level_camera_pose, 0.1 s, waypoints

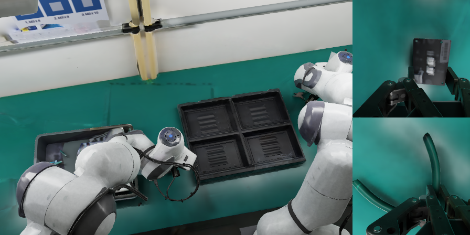R 601 1234 658, 0 100 2, -70 2 -72, 12. L -15 1232 362, 1 100 1, -26 -1 97, 47. Camera 1260, 0 90 43, 100 0 0
R650809414500600502430502428012 L496808341501600501474499597047

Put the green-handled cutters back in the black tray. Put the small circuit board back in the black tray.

R650795413500600500431500428000 L495795339500600500474500597006
